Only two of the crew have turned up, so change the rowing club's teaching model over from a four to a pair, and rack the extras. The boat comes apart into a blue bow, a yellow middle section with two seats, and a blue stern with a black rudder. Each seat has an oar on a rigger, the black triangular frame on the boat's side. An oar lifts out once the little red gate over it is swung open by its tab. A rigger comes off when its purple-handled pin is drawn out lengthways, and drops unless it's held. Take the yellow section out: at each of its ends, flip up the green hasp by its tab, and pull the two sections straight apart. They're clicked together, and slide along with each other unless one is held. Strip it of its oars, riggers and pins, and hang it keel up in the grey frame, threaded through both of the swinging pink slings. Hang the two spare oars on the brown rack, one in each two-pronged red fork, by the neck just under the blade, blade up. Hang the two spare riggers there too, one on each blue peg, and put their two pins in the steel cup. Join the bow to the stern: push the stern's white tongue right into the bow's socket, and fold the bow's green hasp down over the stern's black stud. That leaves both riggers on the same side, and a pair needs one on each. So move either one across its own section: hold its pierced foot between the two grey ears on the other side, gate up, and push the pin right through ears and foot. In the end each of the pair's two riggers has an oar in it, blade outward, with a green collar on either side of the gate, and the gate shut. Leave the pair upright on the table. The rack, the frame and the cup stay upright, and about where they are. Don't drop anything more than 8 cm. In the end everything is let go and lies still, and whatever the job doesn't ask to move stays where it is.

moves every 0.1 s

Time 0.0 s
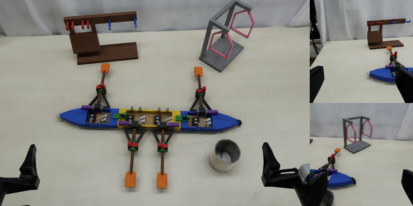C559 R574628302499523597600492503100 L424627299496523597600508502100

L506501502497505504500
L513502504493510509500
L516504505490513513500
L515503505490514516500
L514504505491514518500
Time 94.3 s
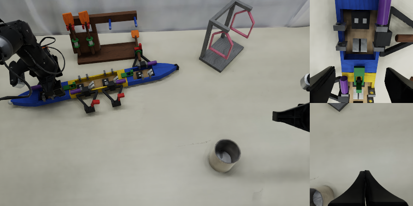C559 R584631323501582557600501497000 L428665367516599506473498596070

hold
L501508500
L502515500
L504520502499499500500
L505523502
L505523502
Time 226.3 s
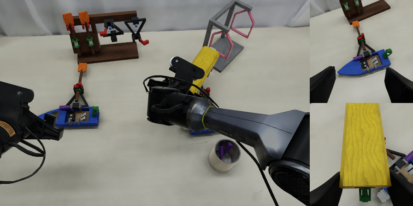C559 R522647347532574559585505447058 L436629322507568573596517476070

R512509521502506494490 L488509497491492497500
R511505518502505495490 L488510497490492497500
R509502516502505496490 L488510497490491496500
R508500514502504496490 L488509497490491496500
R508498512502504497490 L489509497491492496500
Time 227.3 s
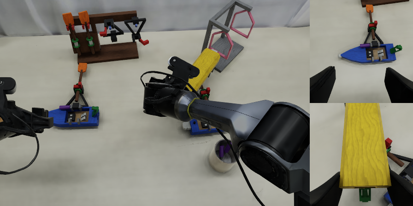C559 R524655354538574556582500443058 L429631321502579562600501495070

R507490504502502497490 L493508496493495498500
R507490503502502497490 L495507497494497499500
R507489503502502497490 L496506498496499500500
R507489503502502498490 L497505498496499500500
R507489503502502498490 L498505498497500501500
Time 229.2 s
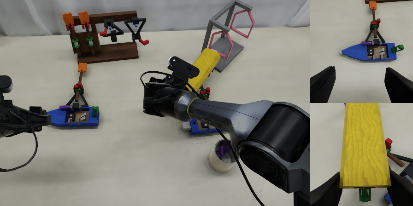C559 R524655354539574556582500443058 L428631321502580560600498499070

R503495501501501499490 L497505498497500502500
R501497501 L497505498497500502500
R501496501 L497505498497500502500
R501496501 L497505498497501502500
R501496501 L497505498497501502500
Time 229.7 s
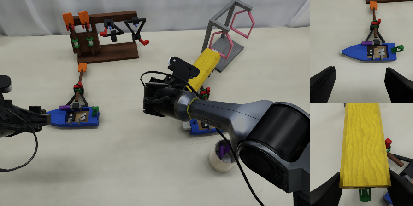C559 R524655354539574555582500443058 L428631321502580560600498500070

R501495501 L497505498497501502500
R501495501 L497505498497501502500
R501495501 L497505498497501502500
R502494502 L498505498497501502500
R503492502 L498505498497501502500
R504491502502501499490 L498505498497501501500
R505490503 L497505498497501502500
R506489503502502498490 L497505498497501502500
R506488503503502498490 L498505498497500501500
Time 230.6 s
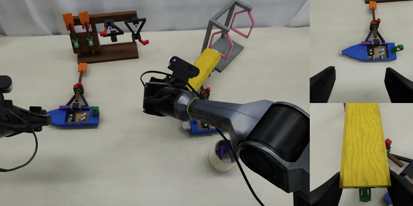C559 R524655354539573556582500442058 L428631321502580560600499499070

R506489503502502498490 L497505498497500501500
R505490503 L497505498497500501500
R504491503 L497505498497501502500
R504492502 L498505498497500502500
R504492502 L498505498497500501500
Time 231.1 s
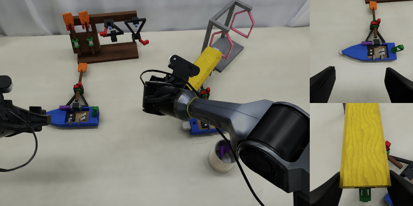C559 R525654355540573556581500442058 L428631321502580560600498499070

R504492501 L497505498497500501500
R504493501 L497505498497501502500
R504493501 L497505498497501502500
R504493502 L498505498497501502500
R504493501 L498505498497501502500
R504493501 L498505498497500502500
R504493501 L497505498497500502500
R504493501 L497505498497500501500
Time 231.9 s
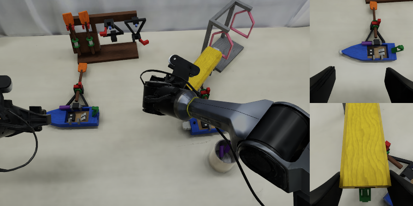C559 R525654355540573556581500442058 L428631321502580560600498500070

R504493501 L497505498497501502500
R503493502 L497505498497501502500
R502494502 L498505498497501502500
R501495502 L498505498497501502500
R501496501 L497505498497501502500
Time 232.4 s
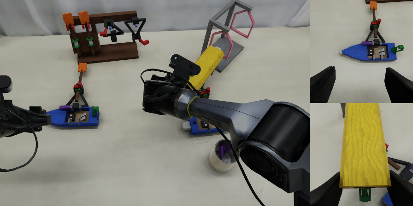C559 R525653355541572556581499441058 L428631321502580560600498499070

R501497501 L497505498497501502500
R501497501 L497505498497501502500
R501497501 L497505498497501502500
R501497501 L498505498497501501500
R501498501 L498505498497501501500
R501498501 L498505498497500501500
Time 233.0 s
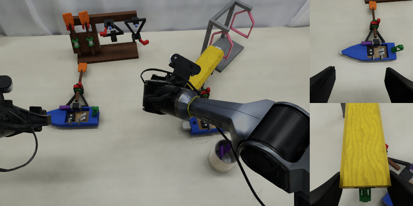C559 R525652355541572556581499441058 L428631321502580560600499499070

R501498501 L497505498497500501500
R501498501 L497505498497500501500
R501498501 L497505498497500502500
R501498501 L498505498497500501500
R501498501 L497505498497500502500
L497505498497500502500
L497505498497500502500
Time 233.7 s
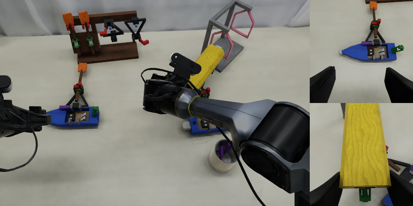C559 R526652355541572556581500441058 L428631321502580560600498500070

L497505498497501502500
L497505498497501502500
L497505498497501502500
R502501503 L498505498497501502500
R503501507 L498505498497501502500
R503501507 L497505498497501502500
R502501508 L497505498497501502500
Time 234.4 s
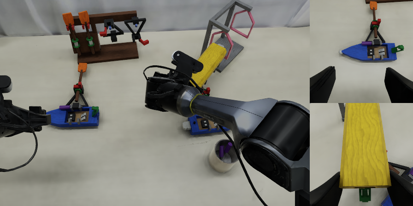C559 R527651356542572556580499441058 L428631321502580560600498500070

R501502508501500500490 L497505498497501502500
R500502508 L498505498497501502500
R500503509 L498505498497501502500
R500504509 L497505498497500502500
R501505509 L497505498497500502500
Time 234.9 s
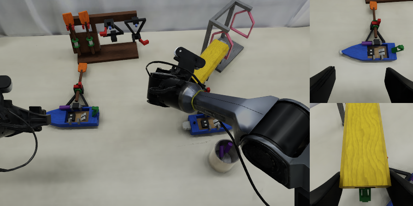C559 R529650359543571556580500440058 L428631321502580560600498500070

R499505506 L498505498497500501500
R497505504 L498505498497501502500
R495505503 L498505498497501502500
R495505503 L497505498497501502500
R495505503 L497505498497501502500
R495505502 L497505498497501502500
R495505502 L498505498497501502500
R495505502 L498505498497501502500
R496505502 L497505498497501502500
R495505502 L497505498497501502500
R496505502 L497505498497501502500
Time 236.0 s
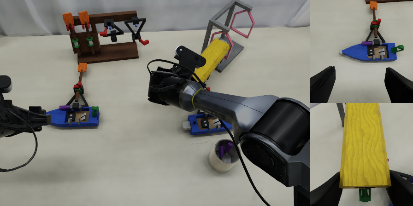C559 R529651360543571556580499440058 L428631321502580560600498499070

R497504502 L498505498497501502500
R497503502 L498505498497501502500
R497503501 L497505498497500501500
R497503501 L497505498497501502500
R497503501 L497505498497501502500
R497503501 L498505498497501501500
R497503501 L498505498497501501500
R497503501 L498505498497500501500
R498502501 L498505498497500501500
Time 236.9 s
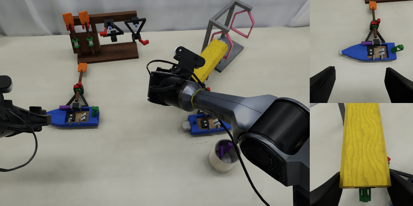C559 R529652360542571556580499440058 L428631321502580560600498499070

L498505498497500501500
L497505498497500502500
L497505498497500502500
R502500504501501500490 L497505498497500502500
R504500508 L497505498497501502500
R506500510 L497505498497501502500
